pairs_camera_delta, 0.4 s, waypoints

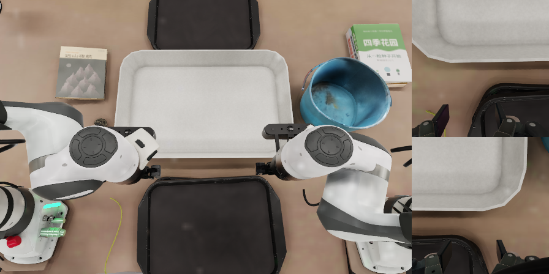R 201 98 757, 2 23 97, 100 -4 -1, 65. L -188 112 749, -2 28 96, 100 -1 2, 65. Camera 860, 0 -28 -96

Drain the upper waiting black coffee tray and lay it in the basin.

R: position x=+9 y=+146 z=-49 rotation rx=-3.3 ry=-0.8 rz=+0.3 grip=-1 | L: position x=+3 y=+151 z=-47 rotation rx=-0.7 ry=+0.6 rz=-1.9 grip=+1
